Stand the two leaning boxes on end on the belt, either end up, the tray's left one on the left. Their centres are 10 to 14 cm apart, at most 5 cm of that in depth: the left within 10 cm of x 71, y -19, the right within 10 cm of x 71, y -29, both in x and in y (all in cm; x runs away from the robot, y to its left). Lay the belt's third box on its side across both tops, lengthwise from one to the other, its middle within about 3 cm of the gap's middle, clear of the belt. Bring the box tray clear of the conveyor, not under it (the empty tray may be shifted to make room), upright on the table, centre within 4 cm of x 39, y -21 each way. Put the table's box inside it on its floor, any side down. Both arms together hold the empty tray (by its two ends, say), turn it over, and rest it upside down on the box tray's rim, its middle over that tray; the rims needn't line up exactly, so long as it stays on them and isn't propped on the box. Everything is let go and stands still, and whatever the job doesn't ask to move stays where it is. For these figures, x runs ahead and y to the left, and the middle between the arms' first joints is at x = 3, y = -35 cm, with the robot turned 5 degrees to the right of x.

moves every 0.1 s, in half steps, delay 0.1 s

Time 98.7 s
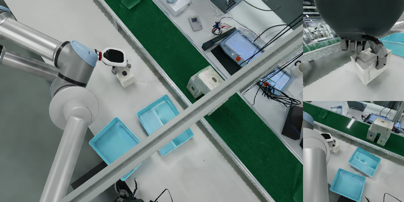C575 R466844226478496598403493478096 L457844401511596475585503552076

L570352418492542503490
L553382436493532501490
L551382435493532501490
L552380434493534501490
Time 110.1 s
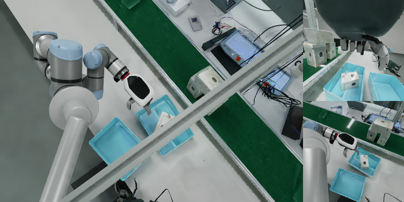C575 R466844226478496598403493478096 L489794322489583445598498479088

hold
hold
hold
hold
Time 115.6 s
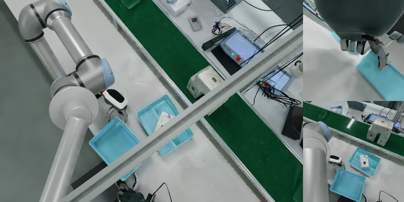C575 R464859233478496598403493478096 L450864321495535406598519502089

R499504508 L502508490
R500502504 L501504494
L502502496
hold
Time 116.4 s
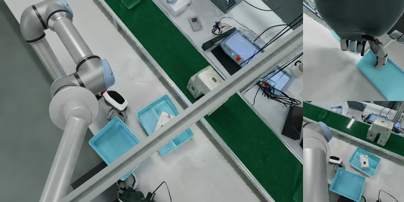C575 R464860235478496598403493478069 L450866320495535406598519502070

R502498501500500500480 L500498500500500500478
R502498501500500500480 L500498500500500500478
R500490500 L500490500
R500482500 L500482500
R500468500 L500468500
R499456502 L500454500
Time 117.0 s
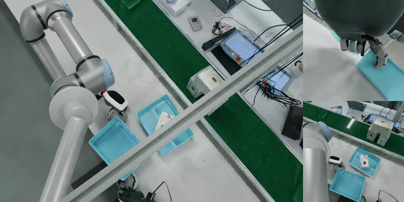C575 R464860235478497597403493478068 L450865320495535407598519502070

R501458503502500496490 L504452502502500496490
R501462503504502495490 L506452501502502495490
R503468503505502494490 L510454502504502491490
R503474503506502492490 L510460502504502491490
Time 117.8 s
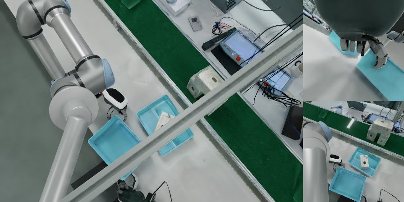C575 R464853235478495598402498478066 L451857321495538408599515501069

R501486503505502494490 L509472500503502493490
R501486503504502495490 L508476501502502495490
R501488503504502495490 L506476501502502495490
R501488503 L506478501
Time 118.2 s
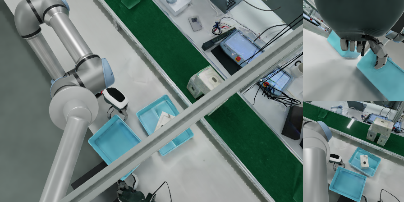C575 R465852235479494598402501479066 L452854321496540409599513501068

R501488503503502497490 L504480500502500496490
R502490501 L504482500502500496490
R502490501503500497490 L504484500
R500490500 L505484498500500496490
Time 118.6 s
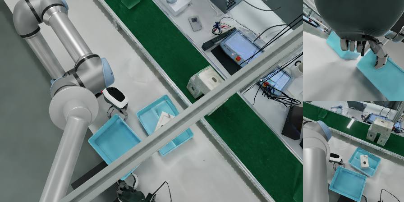C575 R465851236479493598402502479065 L452853321496541409599511501068

R500490500503500497490 L505484498
R499492502 L505484498
R499492502 L504484500500500496490
R501492503503502497490 L504484500
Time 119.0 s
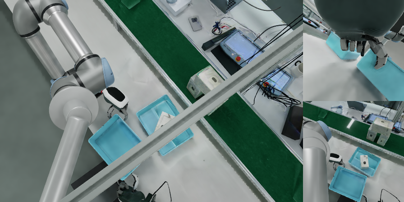C575 R465850235479493598402504479065 L453852321496542409599510501068

R499490502 L504484500
R499490502 L504486500502502496490
R499490502 L504486500
R499490502503500497490 L505486498
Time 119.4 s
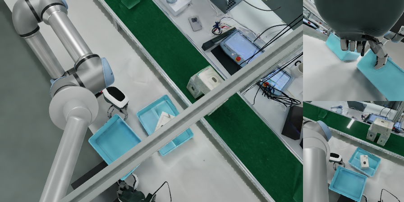C575 R465850236479492598402505480065 L453851322497542409600509501068

R499492502 L503486499
R499492502 L503488499
R499492502 L503490499
R499494502 L503492499
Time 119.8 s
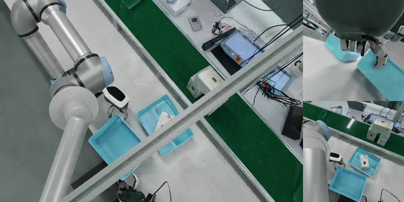C575 R465850236479492597402506480064 L453850322497543410600508500067

R499494502 L501492498
R499494502 L501494498
R499494502 L501494498
R499494502 L501494498
R499494502 L501494498
R502488505504502495490 L504482500501500494490
R506484507506502492490 L508472501505500489490
R507478508508504488490 L513460501507500485490
R509476509508504486490 L514452502507502484490
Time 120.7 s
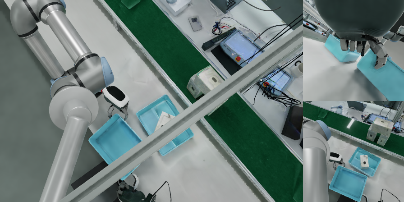C575 R466849236479491597402508480064 L454849322497544410600506500067

R508474510511504485490 L517448501508502482490
R508472510512504483490 L517446501508502482490
R508472510512502483490 L517448501508502482490
R510472511512502483490 L517446501508502482490
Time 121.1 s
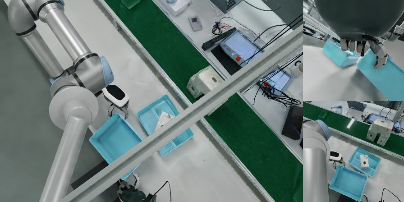C575 R467847236480489597403515482063 L455844323500548412600500500067

R510472511512502483490 L517446501509502480490
R512472512513502482490 L516446503509502480490
R512474512515502482490 L516444503510502478490
R512474512515502481490 L516444503510502478490
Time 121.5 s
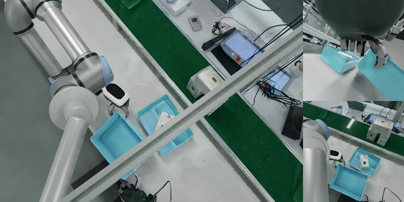C575 R469845237480486597404523483063 L457838323503552414600492499067

R512474512515502482490 L516446503509502480490
R514476513513502482490 L514446502512502479490
R514476513514502480490 L516446503512502479490
R516476514514502480490 L516446503512502479490
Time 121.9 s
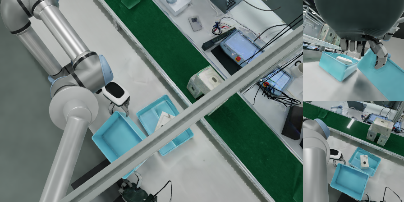C575 R471842238479483596406531485063 L459833324507555417599484498067

R518476515514502478490 L517444501513502477490
R518476515514502478490 L514444502511502476490
R514478513513502482490 L513452501509502480490
R514478513513502482490 L513452501509502480490
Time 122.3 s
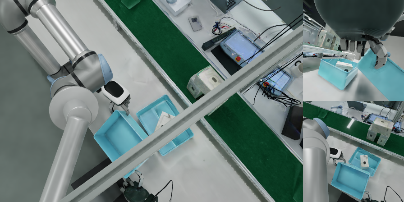C575 R473841240478480595409540487063 L461827325511559420597476496067

R516478514513502482490 L513452501510502478490
R519478515514502480490 L513450501511502476490
R521476516516502479490 L513446501513500475490
R519478515516500479490 L513448501513500477490
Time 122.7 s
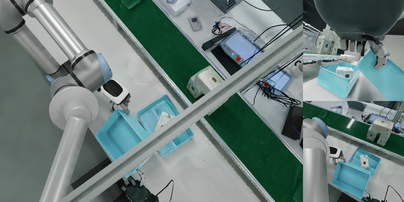C575 R475839241477477595413548490062 L462823326516561423594468494066

R523478517517500477490 L513448501513500475490
R525478518516500474490 L513448501513502475490
R529478519516500474490 L513446501514502473490
R530476520517502472490 L514444502515502472490
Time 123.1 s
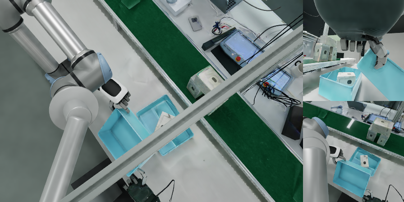C575 R478837243474474593418557493062 L463817326522564427591459492066

R525480518514502478490 L511454500511502476490
R527480519515502476490 L511454500512500474490
R529480519518502475490 L511452500512500473490
R534478522519500473490 L511450500515500472490
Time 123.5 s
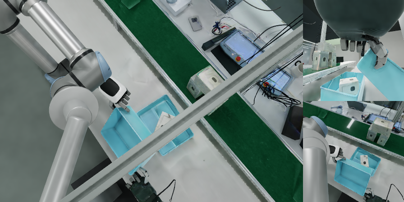C575 R481835244472472592424565497062 L465812327529566430586450488065

R532480521519500473490 L511452500515500472490
R536478523519500473490 L511452500515500472490
R536480523519500471490 L511452500516500470490
R539480524520500470490 L511452500517500468490
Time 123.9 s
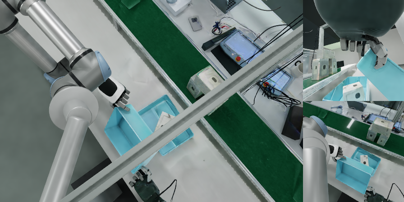C575 R485834246468469590432574502062 L466807327536566435580442485065

R536480523518500471490 L509456500516500470490
R538482524518500471490 L509458500516500470490
R538482524518500471490 L509460500516500470490
R539482524519500471490 L509460500516500470490
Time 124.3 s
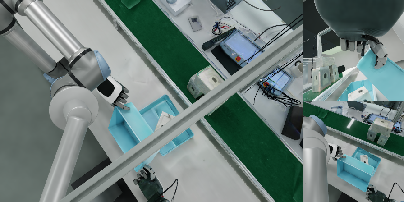C575 R490833249464467587442581507062 L467803328545566439572434481065

R538482524519500471490 L507462499516500470490
R539484524519500471490 L507466499516500470490
R539484524518500471490 L507468499516500470490
R541486525518500471490 L507470499516500470490
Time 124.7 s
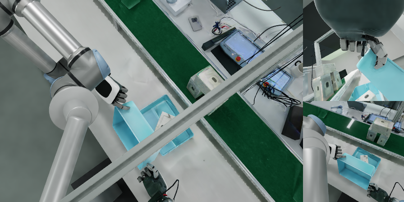C575 R494832251460465585452587513062 L468799328552564444564427476065

R539486524518500471490 L506472501516500470490
R541486525519500471490 L506474501516500470490
R541488525519498471490 L504476500516500470490
R541488525519498471490 L504478500516500470490
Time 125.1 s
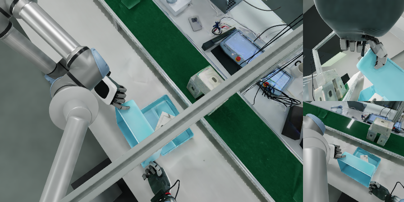C575 R499831254456465582463591519062 L469796328560561449555422471065

R541488525519498471490 L504480500518500471490
R541490525518498471490 L505482498518500471490
R541490525518500471490 L505486498518500471490
R543492526518500471490 L505488498518498471490
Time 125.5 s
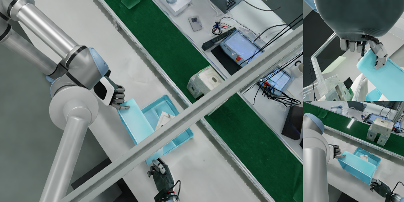C575 R505830257450464579474593526062 L469794328567557453545418465064

R543492526519500473490 L504490500516498470490
R532492521514498478490 L503492499513498477490
R532492521514498478490 L503492499513500477490
R532492521514498478490 L503494499513500477490
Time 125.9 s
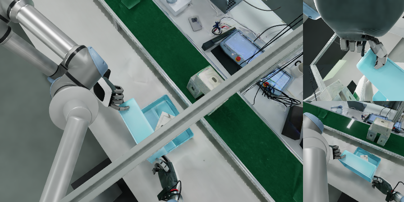C575 R510830260446465577485594532061 L470793328574552457536416459064

R536492523517498477490 L504496500513500475490
R538494524518498475490 L505496498514500473490
R530494520514498480490 L504498500513500477490
R532494521514498478490 L504500500513498477490
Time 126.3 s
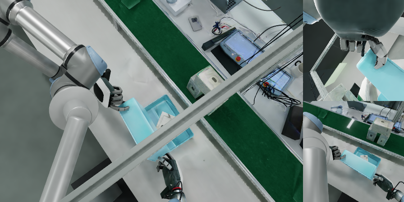C575 R514829262442466574494593537061 L470793328579547460528415455064

R532494521514498478490 L504502500513498477490
R536494523517498477490 L505504498516498474490
R538496524518498475490 L505504498516498474490
R530496520516500479490 L505504498514500478490
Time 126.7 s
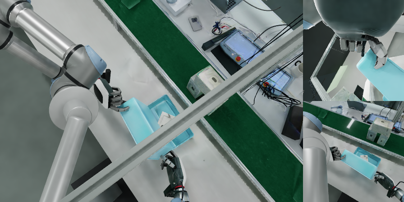C575 R518829265439468572502591542061 L471794328583541463520416450064

R530496520514500478490 L504506500514500478490
R532496521514500478490 L504508500513500477490
R536496523515498476490 L506510501515498476490
R538496524518498475490 L506512501516498474490
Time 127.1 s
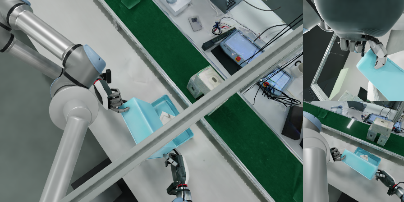C575 R522829267436470570511587548061 L471795329587535466512417445063

R530496520514498478490 L504508500513498477490
R530496520516498479490 L506512501513500477490
R530498520515498476490 L506514501513500475490
R534498522518498475490 L509516500516500474490
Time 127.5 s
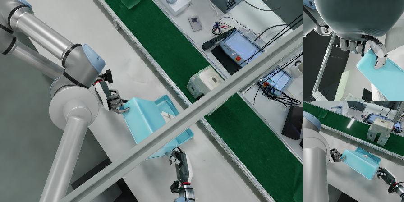C575 R527829269432472568519583553061 L472796329591528469504420440063

R538498524519498473490 L509518500517498472490
R529498518514498480490 L507514499514498480490
R529498519514498478490 L506516501514498478490
R530498520514498478490 L508520501514498478490
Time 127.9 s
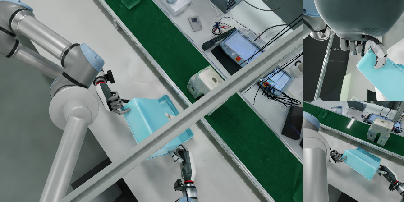C575 R531830272429475566527577558061 L473799329593521471497424435063

R534500522517498477490 L508522501515498476490
R536500523518498475490 L510526502517498472490
R538500524519498473490 L512528503517498472490
R538500524519498471490 L512532503518498471490
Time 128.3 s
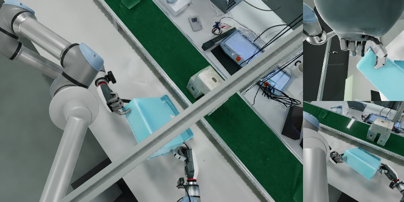C575 R536830274426478564533570563061 L474801329595514473490429430063

R539502524519498471490 L514534504518500471490
R538502524519498471490 L514534504518500471490
R538502524519498471490 L515536505519500471490
R537504525520498470490 L515538505519498471490
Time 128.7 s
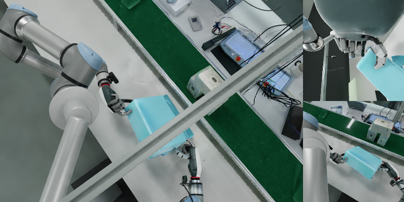C575 R541831277424482562541561568061 L476805329596504474482436425063

R537504525520498470490 L515540505520498470490
R534504522519498471490 L515538505519498471490
R534504522519498473490 L516540507517498472490
R532504521519498473490 L516540507517498472490
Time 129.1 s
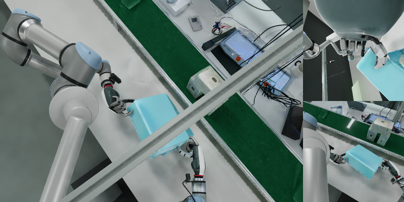C575 R546832280421487560547550573061 L477810330596494474475445420063

R531504523519498473490 L516542507517498472490
R531506523519498473490 L516544507519498473490
R523504517516498479490 L515534507514500478490
R521504516516498479490 L515534507514500478490
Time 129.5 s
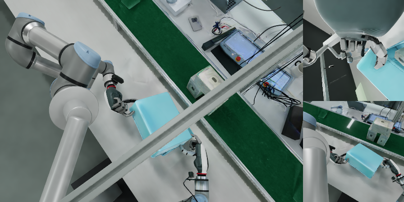C575 R550833282420491559552539576061 L479815331596486474470454416063

R521506516514498480490 L515536507514500480490
R521506516514498478490 L516538507514500478490
R523508517514498478490 L516540507514500478490
R521508516516498479490 L516540507514500478490
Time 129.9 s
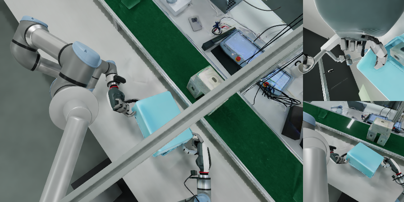C575 R553834284419495558555529578060 L481820331594479473467462414063

R519510515516498479490 L516540507514500478490
R518510515515500481490 L516542507514498480490
R516512514514500480490 L516542507514498480490
R516514514513500482490 L516544509513498482490
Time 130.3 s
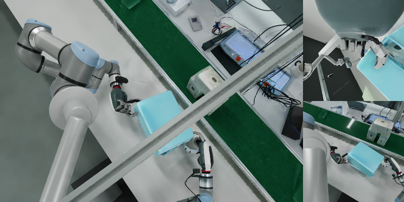C575 R556836286419499558557520580060 L483825332592472472464470412062

R516514514513500482490 L517544510513500482490
R516514514513498482490 L517544510513500482490
R510510511511498485490 L515534507509500484490
R506518507509498491490 L509536504507500490490
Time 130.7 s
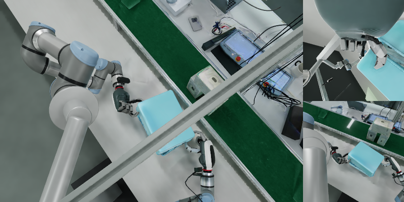C575 R559838287419502558558511581060 L485831333590467470462478410062

R500526504505498494490 L505536502503500493490
R497532503 L504538502
R495526502 L502530501
R493518501 L500520500
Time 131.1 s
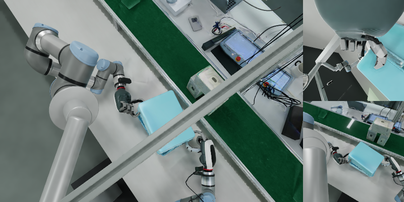C575 R560841288419504558558507581059 L486835334588464470461481410062

R491512500 L498510499
R491506500
R491502500502500501540 L498500499500500500540
R493500501502500501540 L500498500498500499540
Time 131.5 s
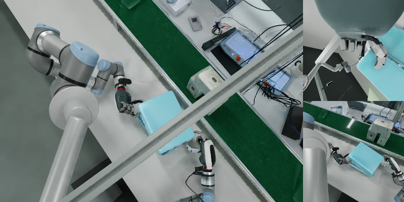C575 R560842288419504558558507581059 L486837334588464469461481410062

R493500501502500501530 L500496500500500500527
R496502498500500500511 L500498500500500500508
R496502498500500500507 L500498500500500500505
R496502498500500500505
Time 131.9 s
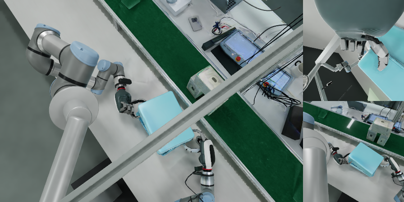C575 R560842288419503558558506581087 L486837334588464470461481410088

R498500499
hold
R510472493 L489472504
R518444489 L479444508
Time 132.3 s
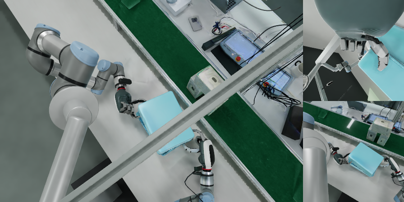C575 R559842288419503558558506581087 L486837334588464469461481410088

R528400482 L468402512
R537366477 L459368512
R537348477 L459350512
R537340477 L461342513
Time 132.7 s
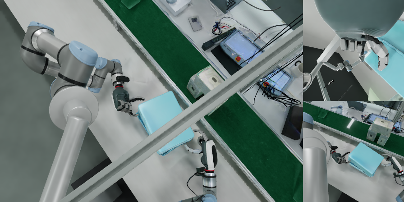C575 R562833286418503558558506581087 L483827335588464470461481410088

R528376482 L472378509
R519414487 L480418506
R512450492 L488454503
R508474497 L493478501
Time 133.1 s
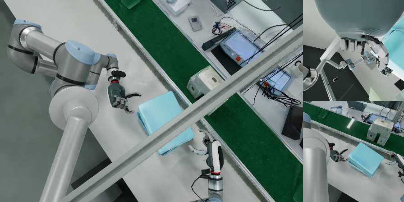C575 R565817284418503558558506581087 L479812336588464470461481410088

R505486498 L497490501
R504494500 L498496499
hold
hold
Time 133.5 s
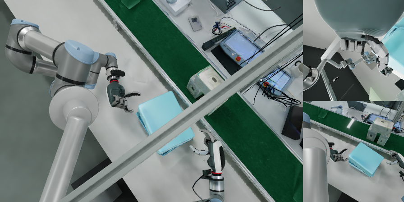C575 R565815284419503558558506581087 L479810336588464470461481410088

R500504500
R499504502
R499504502
R499504502
hold
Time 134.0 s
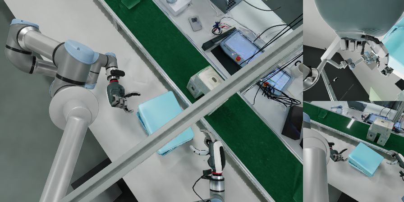C575 R566815284419503558558506581088 L478809336588464470461481410088

hold
hold
hold
hold
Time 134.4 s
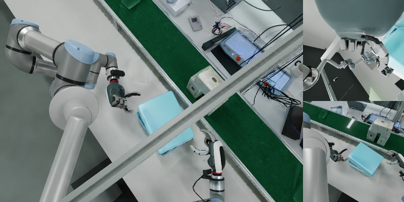C575 R566815284419503558558506581088 L478810336588464469461481410088

hold
hold
hold
hold
